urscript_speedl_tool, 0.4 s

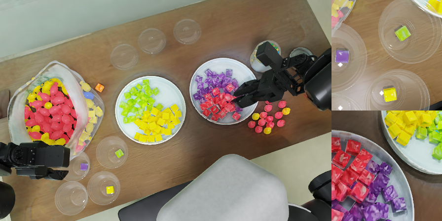R 219 1022 285, -60 80 -4, 38 33 87, 27. L -283 966 76, 31 95 0, -2 0 -100, 35. Camera 1105, 0 97 23, 100 0 0

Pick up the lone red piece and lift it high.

speedl(in_tool([-0.103, 0.052, -0.082, -0.56, -0.48, -0.51]), a=5) # right
rq_move(184) # right
speedl(in_tool([0.000, 0.000, 0.000, 0.00, 0.00, 0.00]), a=5) # left
rq_move(156) # left
